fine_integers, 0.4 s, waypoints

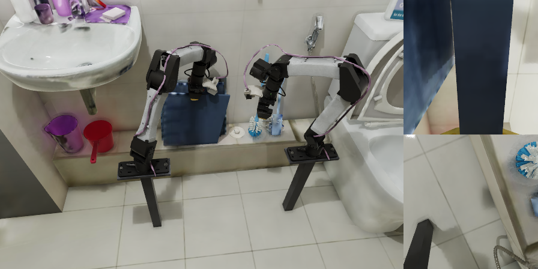R 184 -172 360, 17 8 -98, 93 -35 14, 93. L 317 120 332, -1 17 -98, -100 1 1, 10. Camera -711 196 1212, 67 -7 -74, -11 -99 0
18434,-17164,35964,25370,17647,2913,9331,31657,11962,33204,-21194,21507,1988,997

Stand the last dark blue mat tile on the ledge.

18432,-17148,35971,25375,17643,2890,9438,32602,11580,32141,-21070,21531,1334,0
